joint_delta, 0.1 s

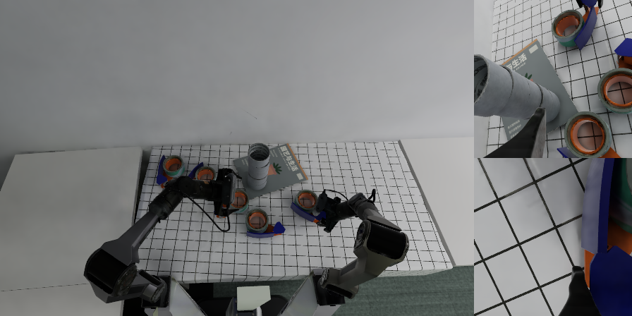R joints -24 96 -38 30 40 -109, 249 -323 43, 15 28 -95, 89 -46 0, 46. L joints -31 83 -64 -47 46 102, 267 16 253, 23 -72 -66, -90 10 -43, 97. Camera -95 20 1066, 52 -1 -85, -1 -100 0

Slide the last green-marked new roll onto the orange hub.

R495511508508489485526 L498499499504500499501
